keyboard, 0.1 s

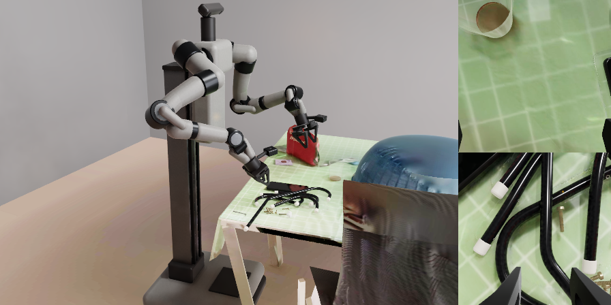R 141 717 1630, 50 82 27, 45 1 -89, 30. L 357 645 1892, 34 91 -23, -56 0 -83, 89. Base. Camera 813, 0 34 94, 100 0 0

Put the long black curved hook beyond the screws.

R> d4 s5 k1
